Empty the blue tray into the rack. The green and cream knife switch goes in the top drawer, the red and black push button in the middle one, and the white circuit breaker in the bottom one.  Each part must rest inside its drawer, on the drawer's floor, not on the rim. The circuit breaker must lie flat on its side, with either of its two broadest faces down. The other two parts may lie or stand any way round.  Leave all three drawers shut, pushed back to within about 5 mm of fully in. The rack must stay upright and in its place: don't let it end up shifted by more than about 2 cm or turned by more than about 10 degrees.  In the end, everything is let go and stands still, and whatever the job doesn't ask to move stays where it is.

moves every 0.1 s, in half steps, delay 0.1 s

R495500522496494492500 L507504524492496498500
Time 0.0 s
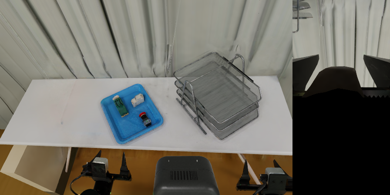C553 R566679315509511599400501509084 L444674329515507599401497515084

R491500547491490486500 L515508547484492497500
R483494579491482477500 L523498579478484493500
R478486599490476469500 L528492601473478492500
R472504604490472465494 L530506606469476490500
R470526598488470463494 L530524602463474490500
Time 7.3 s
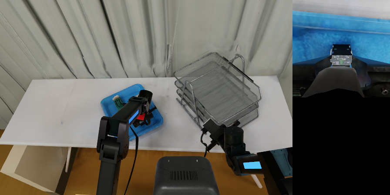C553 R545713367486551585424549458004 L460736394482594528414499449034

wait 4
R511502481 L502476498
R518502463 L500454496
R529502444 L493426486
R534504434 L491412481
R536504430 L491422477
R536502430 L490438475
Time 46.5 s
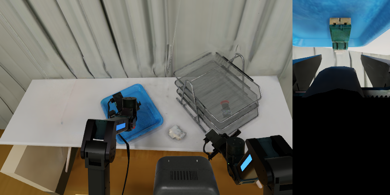C553 R548726364486549586425552458005 L436720407462557573411500454074

R498510492494502504500
R498512492494500504500
R498510492494500504504
R498510492494502504500
R498510492494502504500
R498510492494500504500
R498510492494500504500
R498510492494500504500
R498510492494500504500
R498510492494500504500
R498512492494500504500
R498512492494500504500
R498510494
R498510494
R498510494
R507504482498500502500
R516498471500500500500
R525498452
R531500444
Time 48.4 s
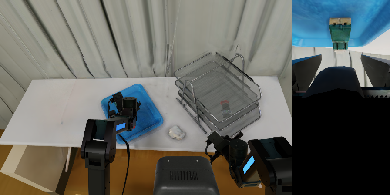C553 R550726360486549586425551458005 L436720407462557573411500454074

R535500440
R535498440
R534498438
R534498438
R531498448
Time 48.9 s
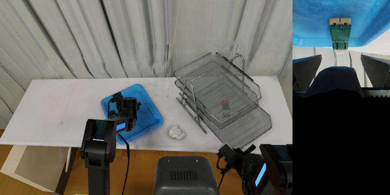C553 R558726346485550586425550458005 L436720407462557573411500454074

R525498456
R520496469
R515496479
R507498490
R504498498
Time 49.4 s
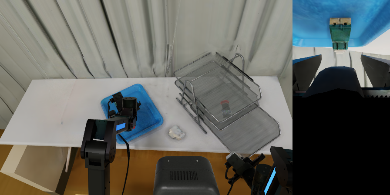C553 R562726337485549586425550458005 L436720407462557573411500454074

R504496500
R504496500
hold
R502498500500500500524
R500498502500500500524
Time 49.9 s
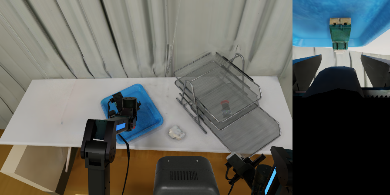C553 R563726337485549586425551458008 L436720407462557573411500454074

R500500500500500502516
R496508492
R496508492
R496506494
R483484487
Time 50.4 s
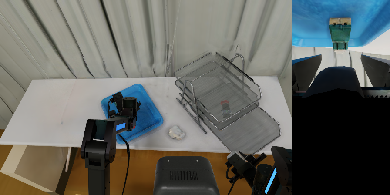C553 R563725338486547587425553459027 L436720407462557573411500454074

R473462482
R455456483490500507507
R447464487481502509507
R422490511465502514524
R406516532453504519521
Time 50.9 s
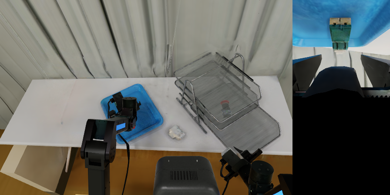C553 R554712339483548586426551457037 L436720407462557573411500454074

R396530540449504521530
R398528542449506519519
R401528546451504519520
R401526548455504517511
R405528550457504517508
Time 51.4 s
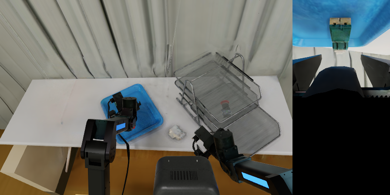C553 R529713354475569568421525444077 L436720407462557573411500454074

R405526552461504514500
R418524543465502512500
R428522532469502512500
R451520519475502510500
R465518510480502507500
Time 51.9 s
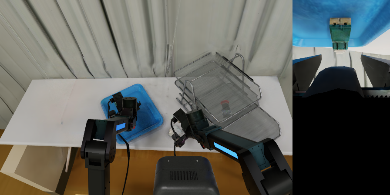C553 R509717368468580551419505441082 L436720407462557573411500454074

R482514499486502503500
R490510493492500502500
R495508490494500502500
R495508490
R497508490
